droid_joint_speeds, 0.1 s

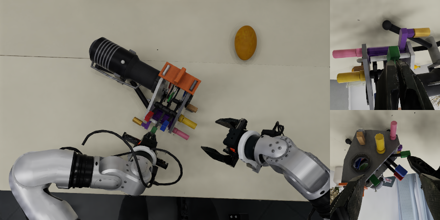R joints -75 -88 48 -29 -89 -55 -19, 255 -90 191, 32 59 -74, -88 48 1, 60. L joints -91 58 -91 -42 56 -9 -72, 264 51 113, 63 -13 -77, 37 92 15, 0. Camera 144 13 840, 25 1 -97, 3 -100 0

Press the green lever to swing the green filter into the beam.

[0.00, 0.00, 0.00, 0.00, 0.00, 0.00, 0.00, 0.27, -0.01, 0.00, 0.00, -0.01, -0.02, 0.01, -0.02, 1.00]
